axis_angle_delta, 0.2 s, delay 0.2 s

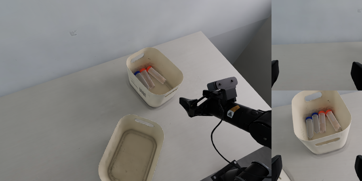R 284 -275 246, 80 7 -59, -9 -97 -24, 99. L 182 295 265, 99 -3 -9, -4 -99 -10, 99. Camera 146 29 754, 44 -25 -86, -49 -87 0

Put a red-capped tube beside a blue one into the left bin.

right position: 10.2 0.9 -2.8; rotation: 0.16 0.93 -0.32 12.4
